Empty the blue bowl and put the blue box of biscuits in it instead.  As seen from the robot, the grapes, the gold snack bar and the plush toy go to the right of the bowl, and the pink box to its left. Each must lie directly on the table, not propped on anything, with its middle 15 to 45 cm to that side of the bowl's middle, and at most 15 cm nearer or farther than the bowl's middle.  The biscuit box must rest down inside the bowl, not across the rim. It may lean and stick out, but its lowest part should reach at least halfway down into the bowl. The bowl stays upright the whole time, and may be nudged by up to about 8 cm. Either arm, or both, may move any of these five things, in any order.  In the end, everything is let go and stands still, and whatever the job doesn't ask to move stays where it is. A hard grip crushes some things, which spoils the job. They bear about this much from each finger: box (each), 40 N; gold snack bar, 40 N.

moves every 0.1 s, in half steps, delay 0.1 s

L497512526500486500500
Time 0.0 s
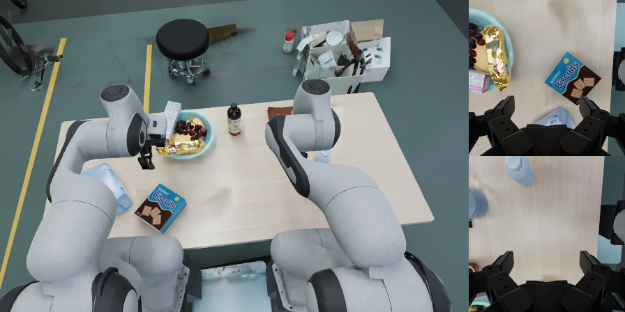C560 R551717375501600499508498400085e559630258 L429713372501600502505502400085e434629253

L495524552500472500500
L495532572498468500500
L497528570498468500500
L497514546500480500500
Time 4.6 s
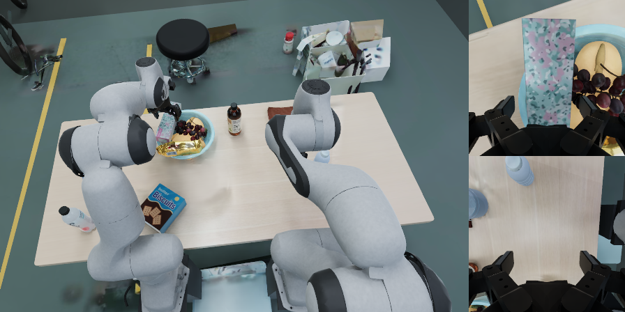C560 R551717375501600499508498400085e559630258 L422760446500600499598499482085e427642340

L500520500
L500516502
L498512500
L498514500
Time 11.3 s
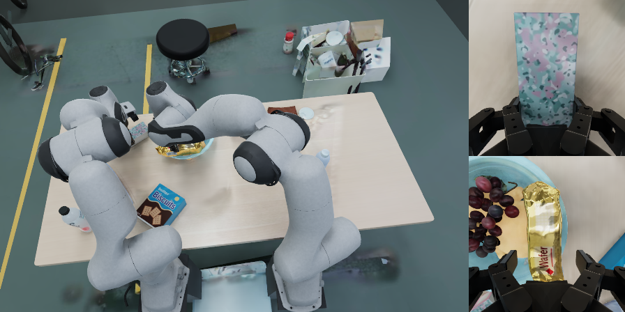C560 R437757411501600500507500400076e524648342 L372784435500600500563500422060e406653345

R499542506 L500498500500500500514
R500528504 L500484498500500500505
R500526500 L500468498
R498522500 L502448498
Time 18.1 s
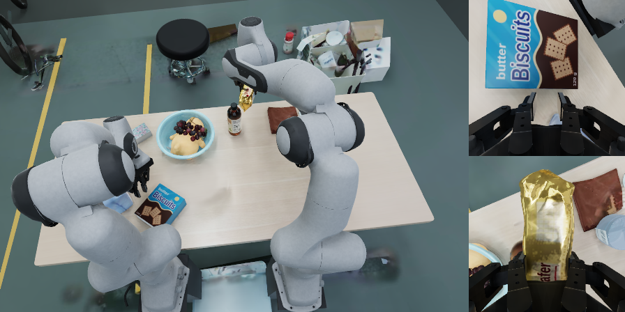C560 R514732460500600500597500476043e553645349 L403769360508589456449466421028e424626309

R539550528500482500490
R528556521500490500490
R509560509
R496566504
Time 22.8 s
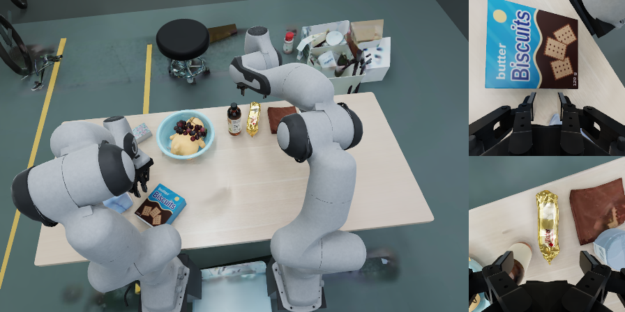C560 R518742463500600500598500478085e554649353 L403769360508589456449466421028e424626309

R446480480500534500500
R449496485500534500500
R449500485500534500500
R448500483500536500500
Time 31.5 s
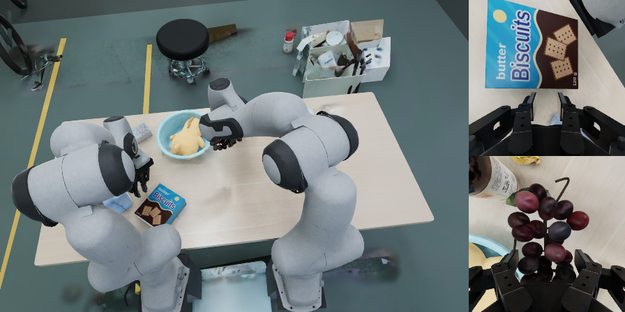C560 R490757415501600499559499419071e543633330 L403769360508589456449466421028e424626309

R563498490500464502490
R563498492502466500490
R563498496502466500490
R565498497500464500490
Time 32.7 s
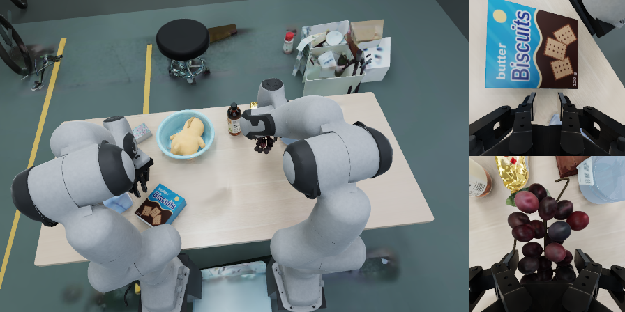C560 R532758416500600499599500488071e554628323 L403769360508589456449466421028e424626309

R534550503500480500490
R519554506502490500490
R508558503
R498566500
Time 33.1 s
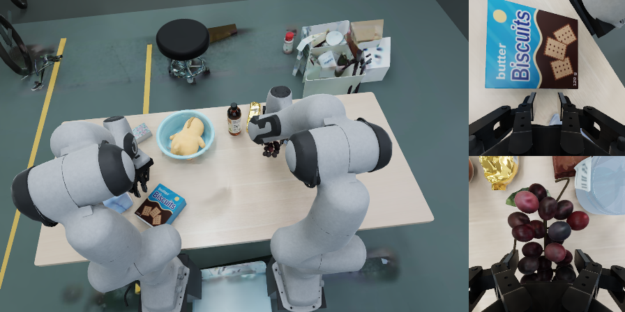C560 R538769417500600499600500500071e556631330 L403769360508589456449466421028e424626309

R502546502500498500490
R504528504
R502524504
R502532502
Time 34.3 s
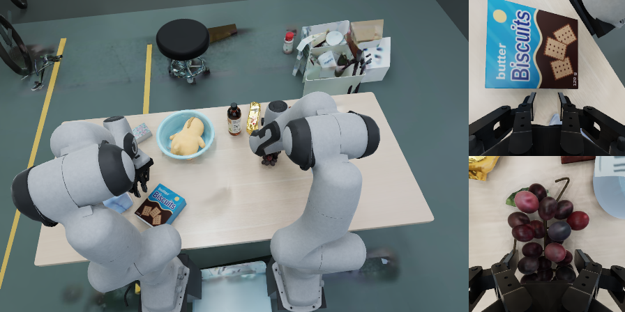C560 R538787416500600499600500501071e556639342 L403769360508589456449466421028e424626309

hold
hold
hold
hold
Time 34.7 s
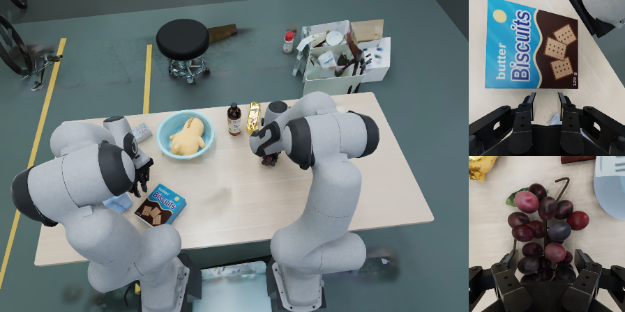C560 R538788417500600499600500501071e556639343 L403769360508589456449466421028e424626309

R500498500500500500514
R500498500500500500514
R500498500500500500514
R500498500500500500507
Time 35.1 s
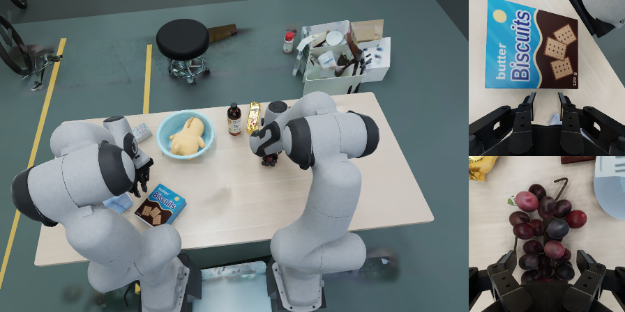C560 R538788417500600500600500501081e556639343 L403769360508589456449466421028e424626309

R500478498
R500460498
R498426498
R496412498
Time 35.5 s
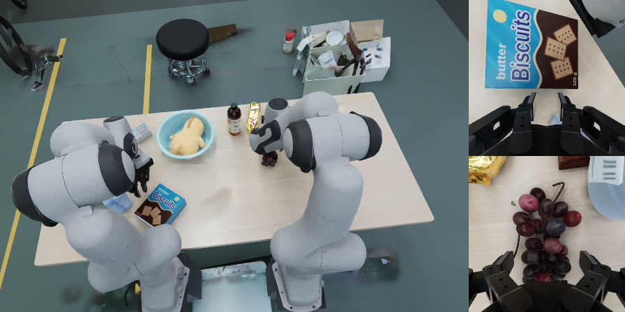C560 R538782417500600500600500501084e556636339 L403769360508589456449466421028e424626309

R471410505500504500500
R446418513500506500500
R430456519498506502500
R433484521498508502500
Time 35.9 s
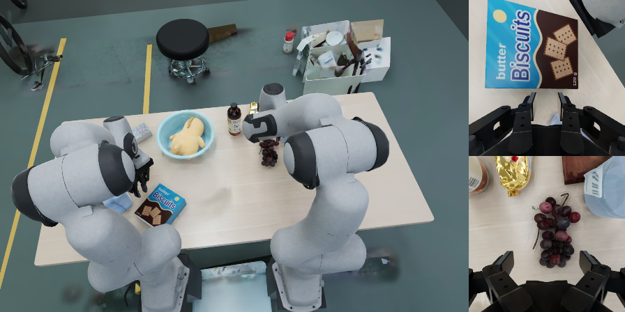C560 R532765419501600501600499498084e554630328 L403769360508589456449466421028e424626309

R437502522500508502500
R460502514
R460496514500504500500
R452498519498506498500
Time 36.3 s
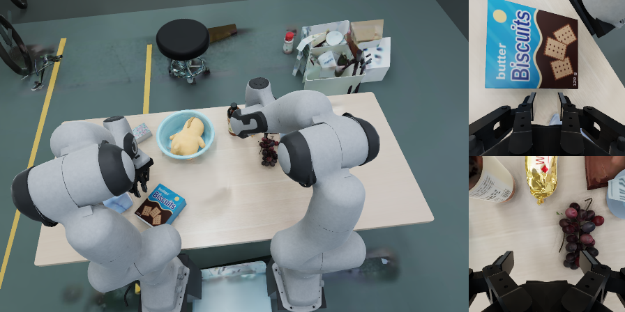C560 R519762423500600500600500493084e551632332 L403769360508589456449466421028e424626309

R427500525498506500500
R454502515
R466502517500504500500
R454500519500506500500
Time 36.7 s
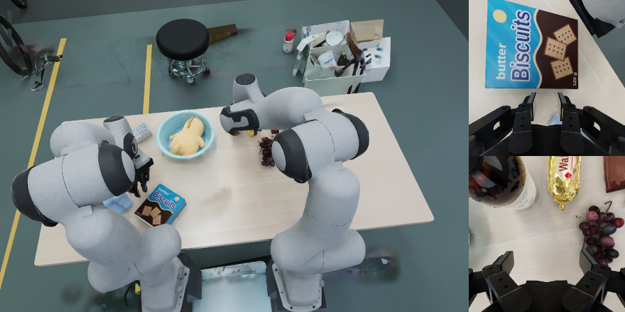C560 R508762426500600499599500489084e548635336 L403769360508589456449466421028e424626309

R425500525500508500500
R456502514
R466502517500504498500
R454500519500506500500
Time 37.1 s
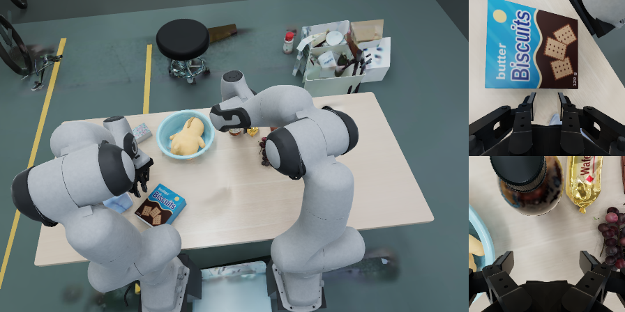C560 R498762430500600500599500485084e545638340 L403769360508589456449466421028e424626309

R425500525500506500500
R456502516
R466502517500504500500
R452500521500508500500
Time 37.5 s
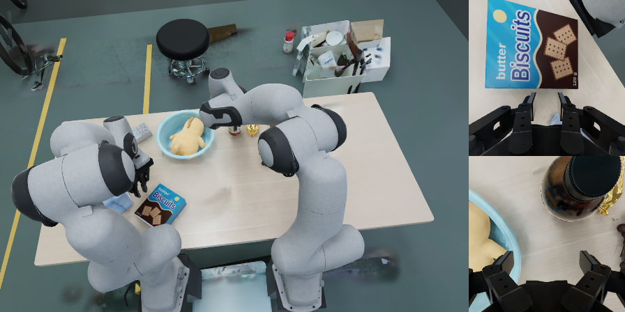C560 R487761433500600500598500481084e540643344 L403769360508589456449466421028e424626309

R425500525498508500500
R454502515
R466502519500504500500
R454500521502506500500
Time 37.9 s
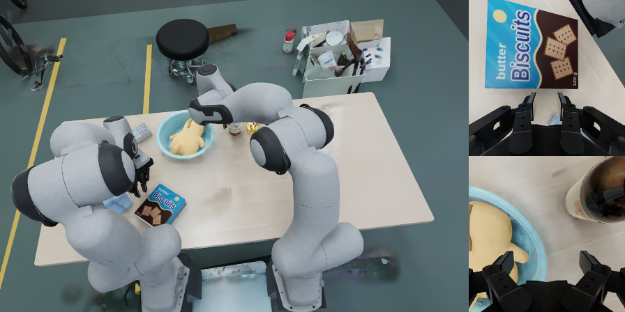C560 R476761437500600499597500477084e536648348 L403769360508589456449466421028e424626309

R423500522500506500500
R454502513
R466500521500506500500
R456500522500508500500
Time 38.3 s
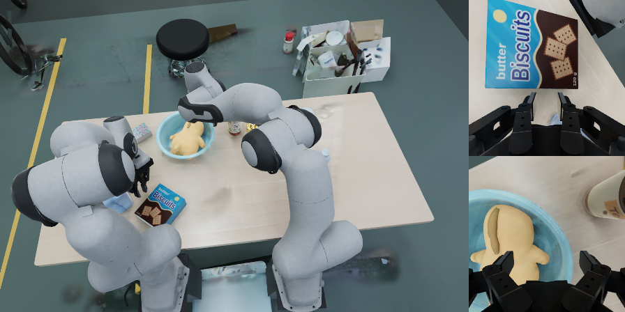C560 R465761440500600500596500473084e530654351 L403769360508589456449466421028e424626309

R434502519
R452504515500504500500
R474504517
R479508512498504500500
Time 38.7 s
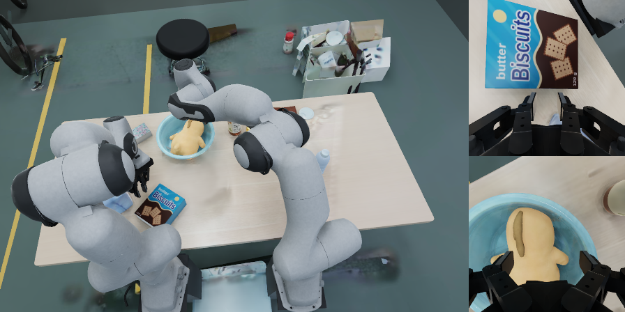C560 R455761443500600500595500469084e525660354 L403769360508589456449466421028e424626309

R471510507
R473510507
R485504511502502500500
R489504509
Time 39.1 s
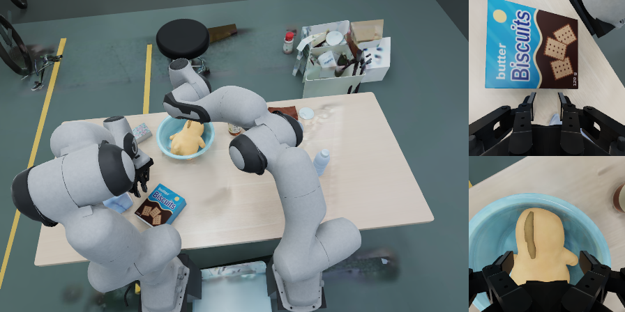C560 R450762445500600500595500467084e522665355 L403769360508589456449466421028e424626309

R487506505
R485508505498502500500
R487506507
R489504507
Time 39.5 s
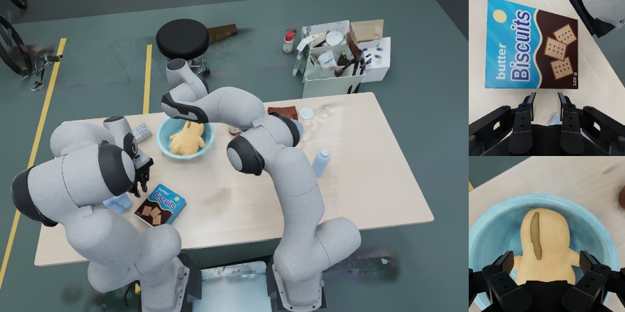C560 R447763446501600500594499466084e520668356 L403769360508589456449466421028e424626309

R496502504
hold
hold
hold
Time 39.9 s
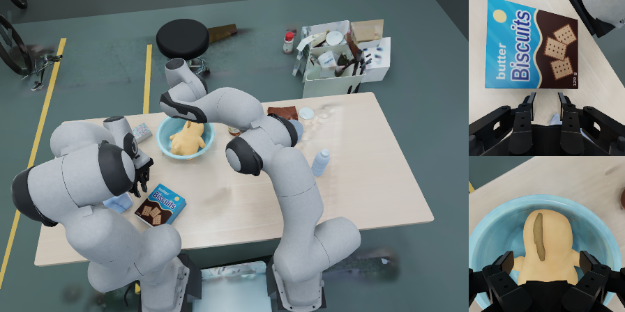C560 R447763446501600499594499466084e519670357 L403769360508589456449466421028e424626309

hold
R496532498
R494560495
R494570495502498502500
R498536500
R500518500
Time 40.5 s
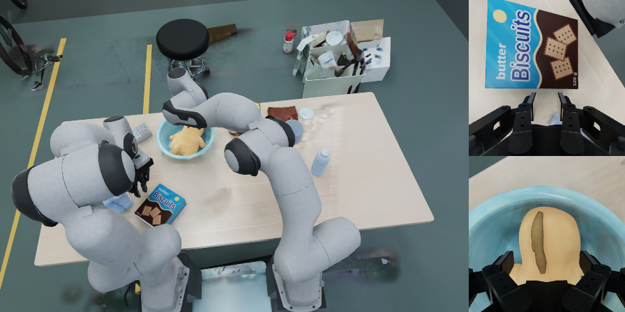C560 R446775445500600499594500467084e518674358 L403769360508589456449466421028e424626309

R502522500
R502536500
R500530502
R498516502
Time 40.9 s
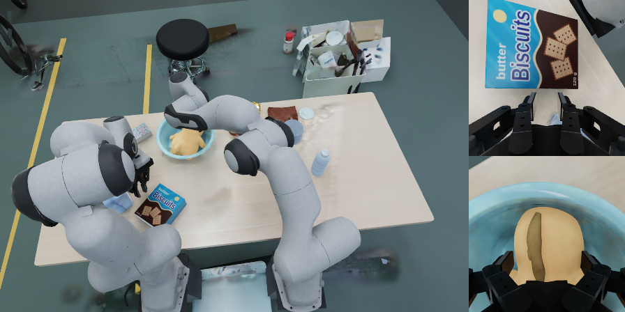C560 R446779445500600499594500467084e518676359 L403769360508589456449466421028e424626309

R498512502
R500516502
R500516502
R500514502
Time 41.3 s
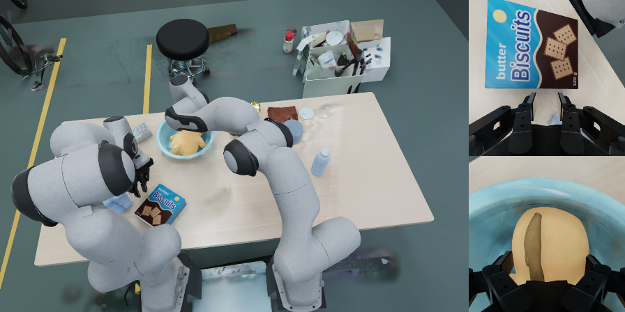C560 R446783445500600499594500467084e518678359 L403769360508589456449466421028e424626309

R500512502
R500510502
R500504502
hold
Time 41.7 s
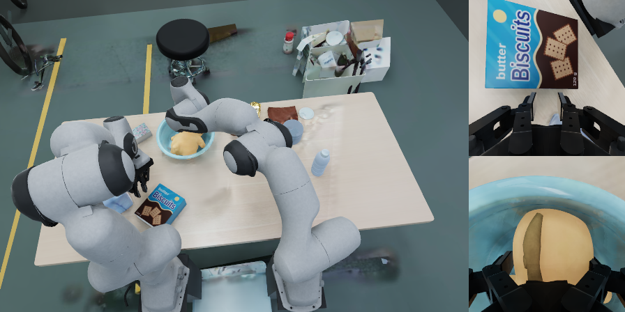C560 R446785445500600499594500467084e518679359 L403769360508589456449466421028e424626309

hold
R500500500500500498460
R500500500500500498460
R500500500500500500460
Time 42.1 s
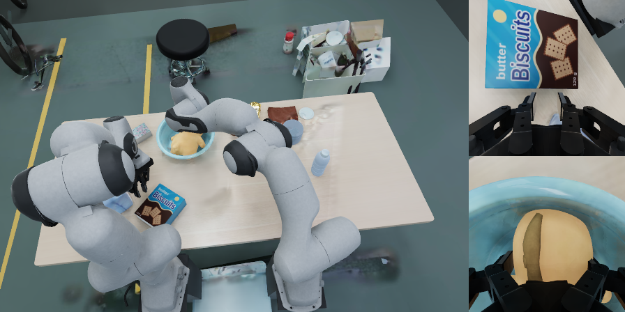C560 R446785446500600500594500467077e517679359 L403769360508589456449466421028e424626309

R500504498500500500460
R502482498500500500460
R502460498500500500460
R502422498500500500460
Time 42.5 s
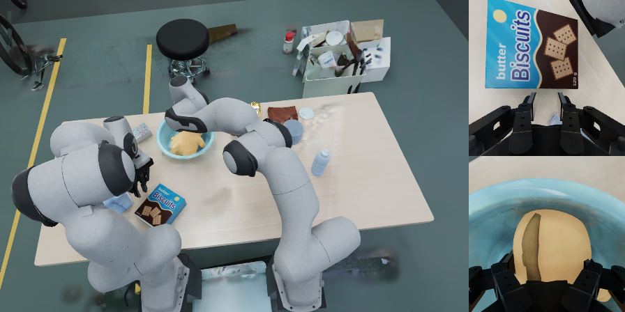C560 R446783446500600500594500467071e518678359 L403769360508589456449466421028e424626309

R500396496498500500460
R505384490498502500460
R509386489498502500460
R537410468498512502460
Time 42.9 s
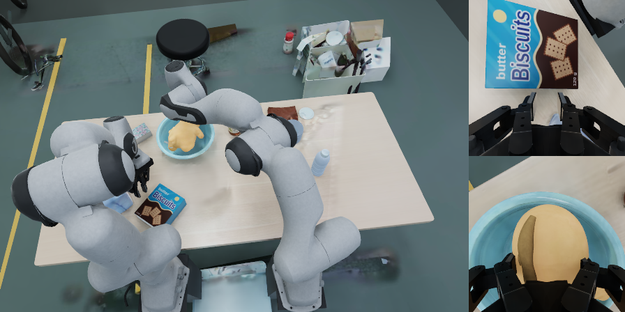C560 R446762446501600500594500466067e520667355 L403769360508589456449466421028e424626309

R564432446498522502490
R574468441500522500490
R560488448502520500490
R549502455500520502490
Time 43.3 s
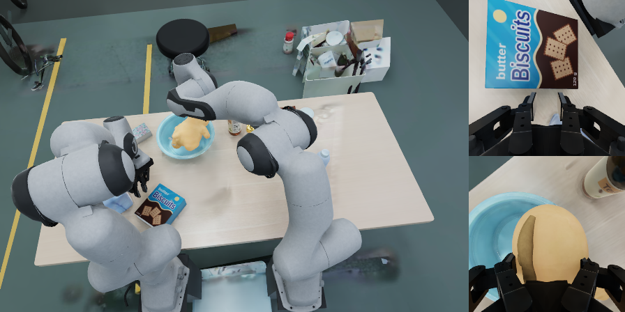C560 R458750438501600500589499454067e528651348 L403769360508589456449466421028e424626309

R535498469500512502490
R543490476500512502490
R549492471500516500490
R566496465500520500490
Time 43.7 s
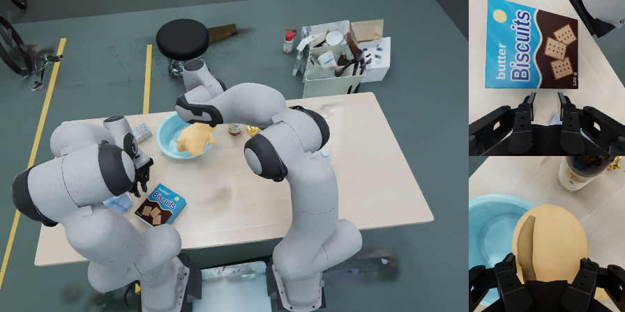C560 R468751430501600499582499443066e533643341 L403769360508589456449466421028e424626309

R543494474502512502490
R540494482502512502490
R552496481500518500490
R572494479500520500490
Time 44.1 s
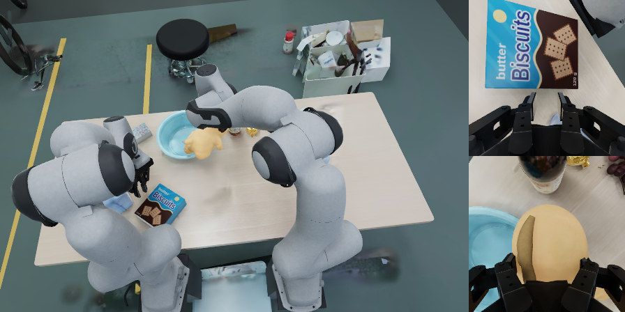C560 R477751426500600500576500435066e537638336 L403769360508589456449466421028e424626309

R546492487500512502490
R541496488500512502490
R551502489500516500490
R575502490502518500490
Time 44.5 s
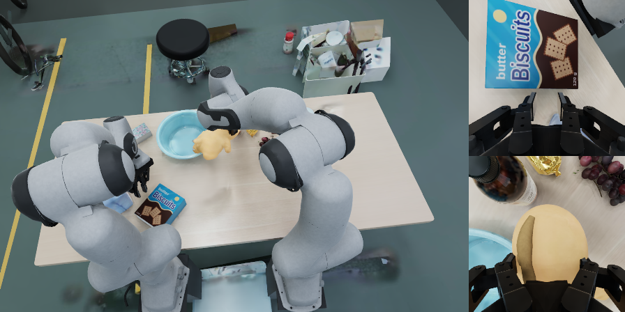C560 R490752423500600499566499425066e541634331 L403769360508589456449466421028e424626309

R545498491502512502490
R527520491500508502490
R527544493500510500490
R543558494500512500490
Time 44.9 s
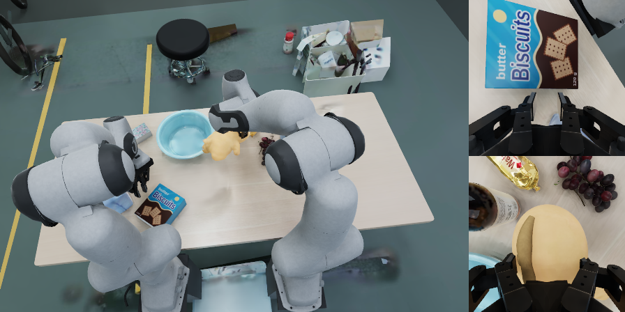C560 R501755421500600499558499419066e544632329 L403769360508589456449466421028e424626309

R526532499
R504530500
R494546499
R498568500
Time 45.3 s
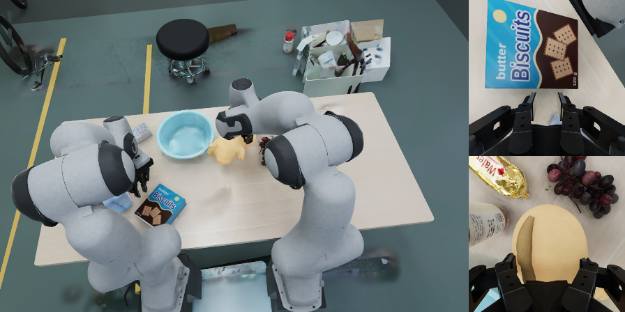C560 R505765421500600499555499416066e544634333 L403769360508589456449466421028e424626309

R502550504
R500526504
R498520502
R498530500
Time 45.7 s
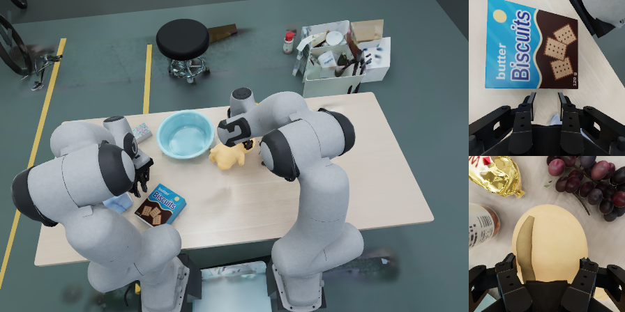C560 R505775421500600499555499416065e542638339 L403769360508589456449466421028e424626309

R500526502
R500514504
R500508504
R498510502
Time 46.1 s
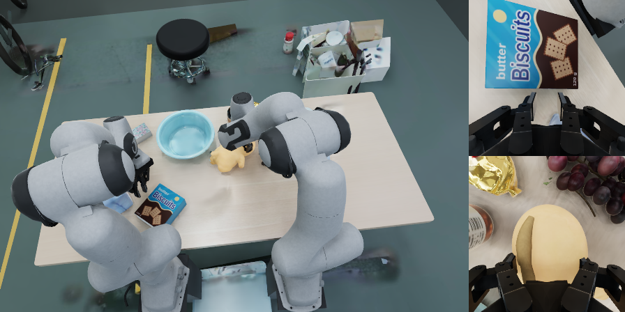C560 R505780421500600499555499416065e541640342 L403769360508589456449466421028e424626309

R498514502
R498516502
R498516500
R500510498
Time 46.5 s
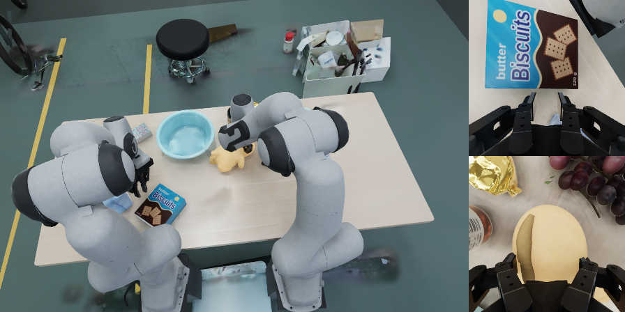C560 R505782421500600500555500416065e541642343 L403769360508589456449466421028e424626309

R500508498
R498506498
R498506498
R498506498
R498506498
R498506498
R498506498
R498506498500500500520
R498504498500500500520
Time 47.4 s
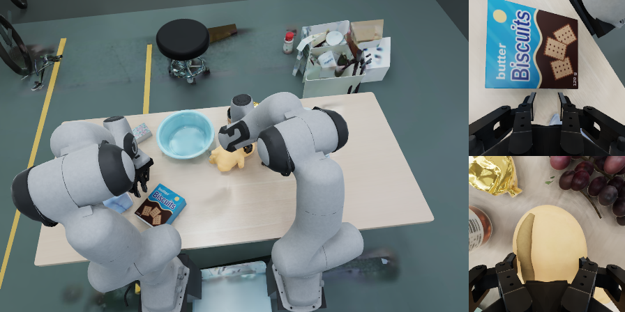C560 R505783421500600500555500416065e541642343 L403769360508589456449466421028e424626309

R498504496500500500520
R500500498500500500513
R500476502
R502456502
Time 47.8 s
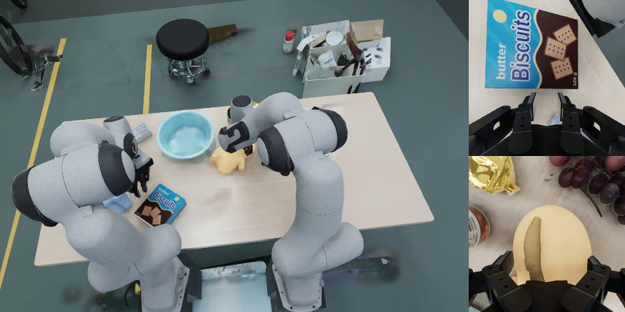C560 R505784421500600500555500416085e541642343 L403769360508589456449466421028e424626309

R500422496
R499406492
R483406474496486504500
R470418459495474508500
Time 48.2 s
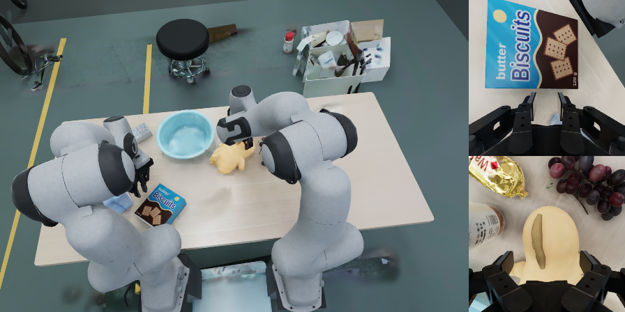C560 R505768421500600500557500418085e543635335 L403769360508589456449466421028e424626309

R459454446495470510500
R462476444495468510500
R460496442495466510500
R457496445497466512500
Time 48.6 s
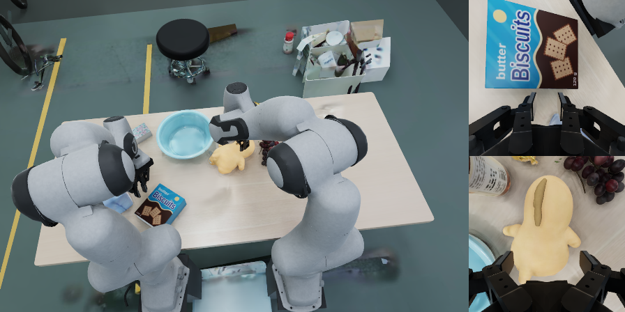C560 R497759411495600497572501431085e545630326 L403769360508589456449466421028e424626309

R457494445499468512500
R459496446499468512500
R459496446499466512500
R460496444499466512500
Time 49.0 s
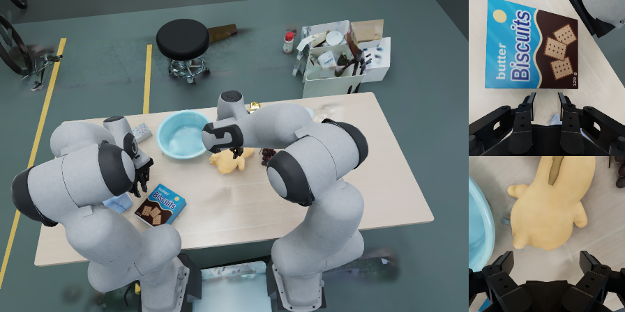C560 R487759399488599492589507454085e544629322 L403769360508589456449466421028e424626309

R457496445501468512500
R457496445501468514500
R457496445501466514500
R459496446501468514500
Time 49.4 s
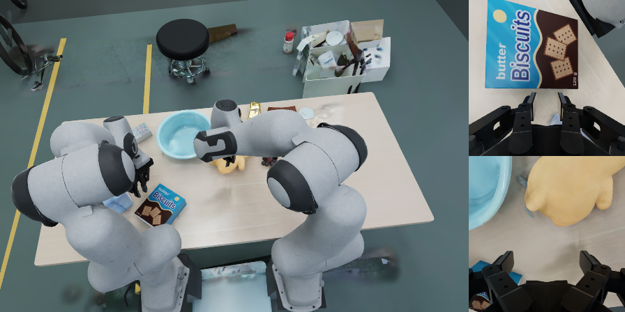C560 R479759389483598489596514475085e543627318 L403769360508589456449466421028e424626309

R457496445503468514500
R457498445503468514500
R459496446505468515500
R459496446505468515500
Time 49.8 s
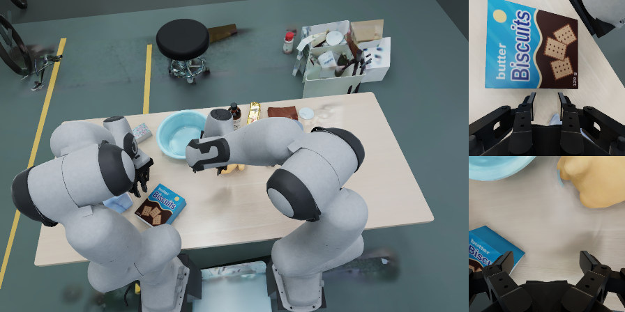C560 R468759376476596485597525503085e542626314 L403769360508589456449466421028e424626309

R459496446505468515500
R457498445505468515500
R457496447505470515500
R459498446506470517500
